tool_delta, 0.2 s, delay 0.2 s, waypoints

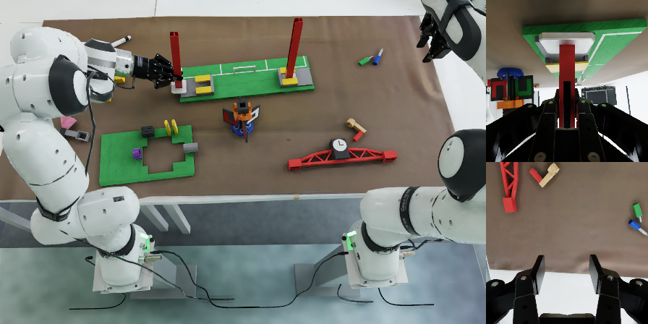R 515 771 701, 0 100 0, -9 0 100, 53. L -235 990 797, 89 45 10, -9 -6 99, 19. Camera 1089, -1 91 42, 100 1 0

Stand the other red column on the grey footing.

R500500500501501501501 L478505512501486492481
